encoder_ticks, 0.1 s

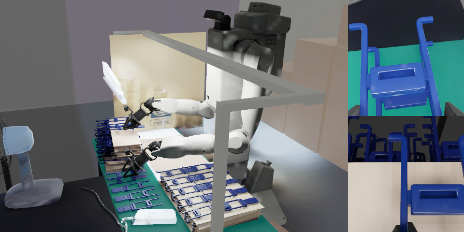R joints 3 -9 7 107 -24 -51 -24, 600 -221 199, 77 -8 -63, -10 -100 0, 5. L joints 14 14 -38 -76 35 22 -27, 665 52 53, 81 -9 -58, -11 -99 0, 60. Camera 950 1645 960, -31 -89 -34, -94 33 0
2078,1947,2128,3271,1778,1472,1773,5,2212,2206,1617,1187,2449,2298,1741,60

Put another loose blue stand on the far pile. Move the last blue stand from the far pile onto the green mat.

2071,1944,2129,3252,1778,1478,1776,0,2216,2198,1613,1208,2446,2288,1745,30
